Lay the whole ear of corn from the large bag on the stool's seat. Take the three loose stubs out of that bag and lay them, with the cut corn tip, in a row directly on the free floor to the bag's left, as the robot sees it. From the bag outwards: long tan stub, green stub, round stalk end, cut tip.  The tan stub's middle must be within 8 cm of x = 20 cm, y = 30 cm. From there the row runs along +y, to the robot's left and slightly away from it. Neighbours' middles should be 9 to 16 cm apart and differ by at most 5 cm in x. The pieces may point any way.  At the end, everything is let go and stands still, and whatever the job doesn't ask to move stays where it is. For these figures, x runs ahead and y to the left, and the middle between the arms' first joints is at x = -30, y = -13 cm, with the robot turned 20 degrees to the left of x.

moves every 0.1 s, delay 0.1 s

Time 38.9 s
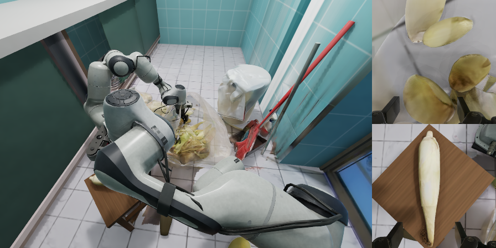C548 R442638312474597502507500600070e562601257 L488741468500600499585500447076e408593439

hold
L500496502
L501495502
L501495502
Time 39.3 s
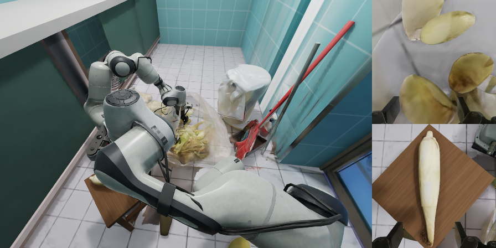C548 R442638312474597502507500600070e562601257 L488742468500600500585500447076e409594440

L501495502
L501495502
L500495501
L500495501
L500496501
L499496501
L499497500
L498498500
L497500499
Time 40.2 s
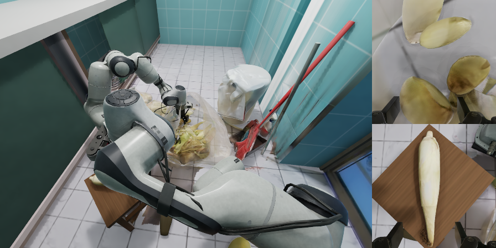C548 R442638312474597502507500600070e562601257 L488741468501600500585500447076e409594440

L497500499
L497501498
L497501498
L497501499
L498501499
L498500499
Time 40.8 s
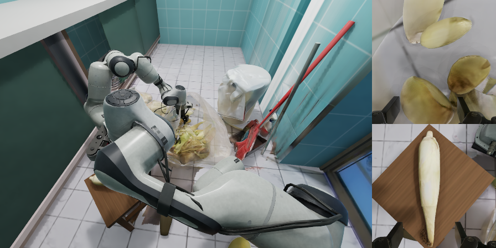C548 R442638312474597502507500600070e562601257 L488741468500600500585500447076e409593440

hold
hold
L499500499500500500460
L499500499500500500460
L500500500500500500460
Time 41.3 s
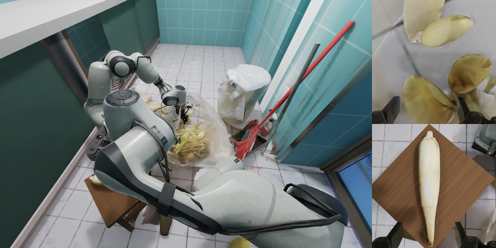C548 R442638312474597502507500600070e562601257 L488741468500600500585500447070e409593440

L500499500500500500460
L500499500500500500460
L500500500500500500460
hold
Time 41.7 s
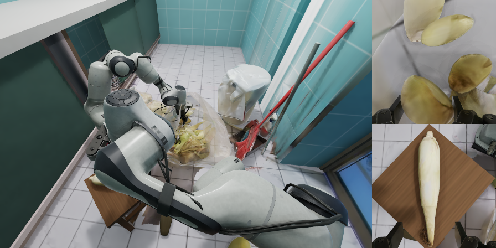C548 R442638312474597502507500600070e562601257 L488741468500600500585500447064e408593439

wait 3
L499490500
L497481500
L496465501
L496452502499501500490
L496440507499503499490
L497433512499505499490
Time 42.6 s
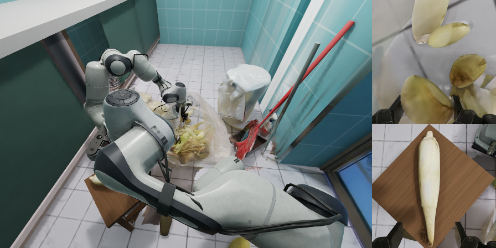C548 R442638312474597502507500600070e562601257 L487733469499600501585501447064e405590436

L496442525499506499490
L496453534498506499490
L496471552497506499490
L498486567496507498490
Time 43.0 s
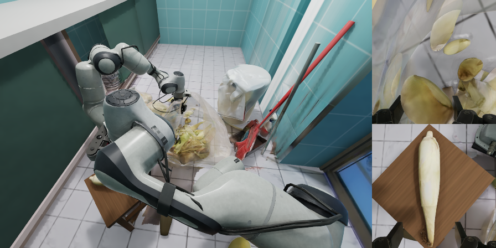C548 R442638312474597502507500600070e562601257 L484715477498600503583503444064e396584430

L497496579496507498490
L497503586495507498490
L495508588495507498490
L493511588495508498490
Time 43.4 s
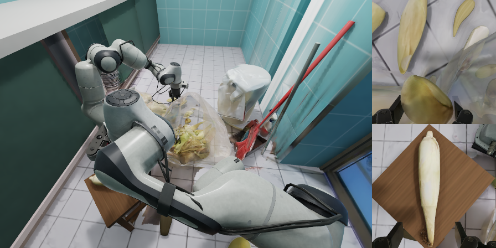C548 R442638312474597502507500600070e562601257 L477710499498600504580504440064e394584435

L488513587495508498490
L483514586496508499490
L477514584496508499490
L472514582497508498490
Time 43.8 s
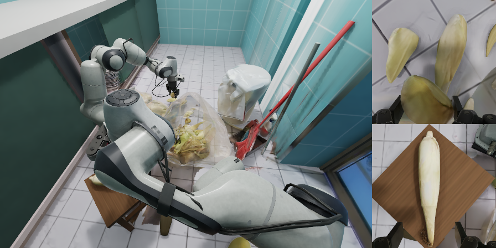C548 R442638312474597502507500600070e562601257 L468710523498600502576503435064e394589445

L468515581497508498490
L466517581497508498490
L469526576497508498490
L474535572497508498490
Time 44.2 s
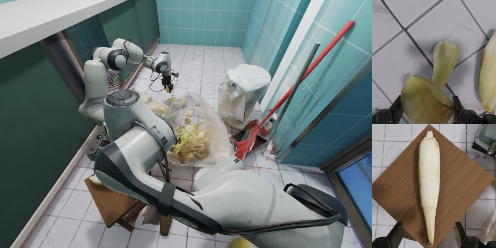C548 R442638312474597502507500600070e562601257 L455711545498600502572502431064e392594454

L483552560497509498490
L490566551498509499490
L498571539498508499490
L504570532499507499490
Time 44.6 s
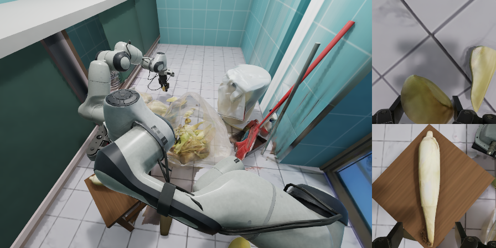C548 R442638312474597502507500600070e562601257 L445721559499600500568501427064e391603464

L507559524500506499490
L507547520501505499490
L505535514501504499490
L502528510501504499490
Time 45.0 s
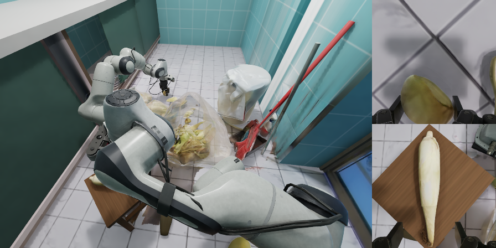C548 R442638312474597502507500600070e562601257 L445736562499600499566500425064e393612471

L502520509501503499490
L502516509501503499490
L502515509501503499490
L502515508501503499490
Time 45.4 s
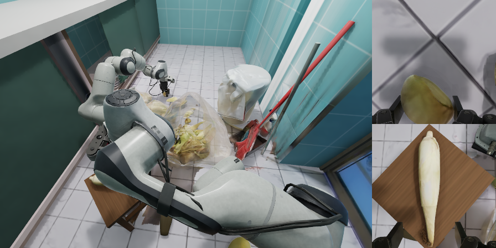C548 R442638312474597502507500600070e562601257 L445738563499600499566500425064e393613472

L502515508501503499490
L502515508501503499490
L502514507
L502511506
L503506505
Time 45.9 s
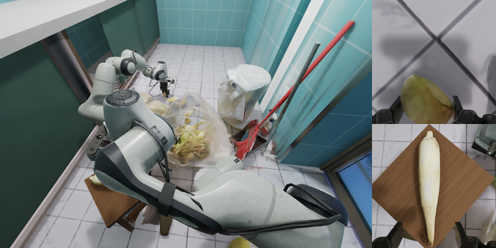C548 R442638312474597502507500600070e562601257 L445741563500600500564500424064e393615473

L503500504
L502500502
hold
hold
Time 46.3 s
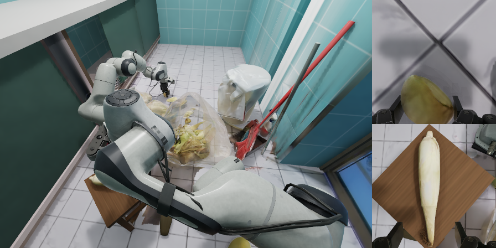C548 R442638312474597502507500600070e562601257 L446742565501600500564500423064e393616473

hold
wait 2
L500499499499500501516
L500499499499500501516
L500499499499500501516
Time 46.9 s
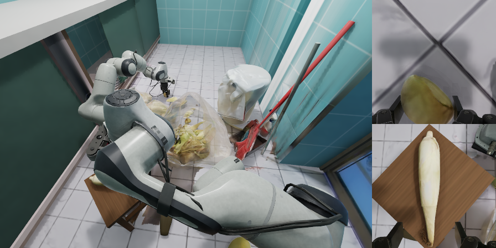C548 R442638312474597502507500600070e562601257 L446742565500600500564500423066e394616474

L499499499500500500513
L499492500
L498484500500501500500
L498466500500503500500
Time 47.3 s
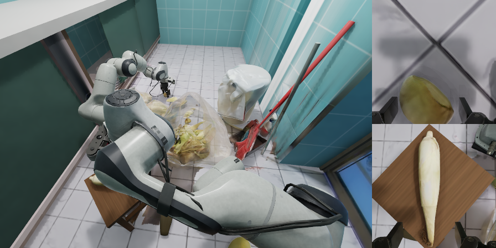C548 R442638312474597502507500600070e562601257 L446742565500600500564500423080e394616473

L498449498500505500500
L503437493500506500500
L507431486500507499500
L518440475499508499468
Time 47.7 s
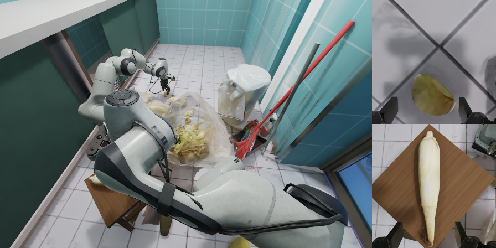C548 R442638312474597502507500600070e562601257 L447731567499600500560501420080e394613471

L525452466499508499468
L538470453499508499469
L547485444499508499483
L553493436498508500500
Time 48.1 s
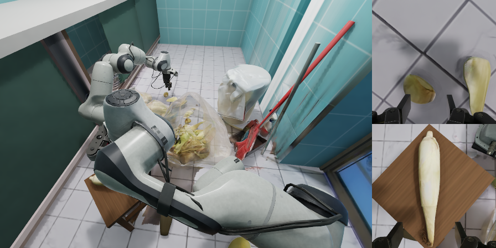C548 R442638312474597502507500600070e562601257 L456718561500600501554501416049e395607466

L555495433499507500500
L555494434500507500500
L554493436500507500500
L553494440501507500500
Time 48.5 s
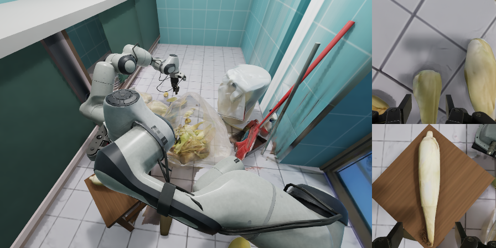C548 R442638312474597502507500600070e562601257 L476718544500600498545499411048e401605462

L552496443502507500500
L553503447502506500500
L556510450501506500500
L554517459501506500500
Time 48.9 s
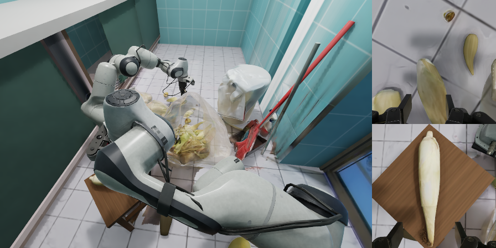C548 R442638312474597502507500600070e562601257 L494718527500600499537499407048e408606457

L554523468501506500500
L545522481501504499500
L536519489
L522511497
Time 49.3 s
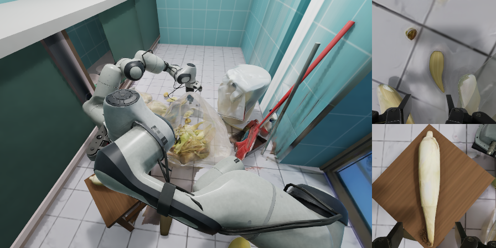C548 R442638312474597502507500600070e562601257 L509724516499600500530500405048e415610455

L512504502
L505498504
L502495503
L501495502
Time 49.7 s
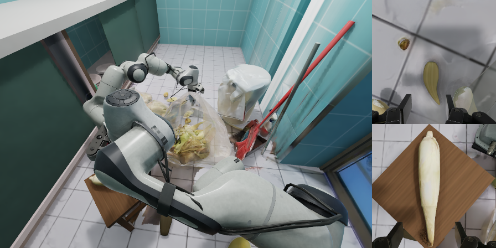C548 R442638312474597502507500600070e562601257 L513727515500600500529500404048e418614456

L500496501
L500497500
L499498498
L499498498
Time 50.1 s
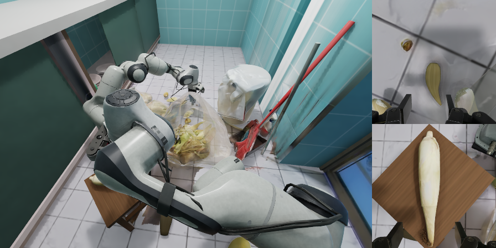C548 R442638312474597502507500600070e562601257 L513726516500600501530501405048e418614456

L499499498
hold
hold
hold
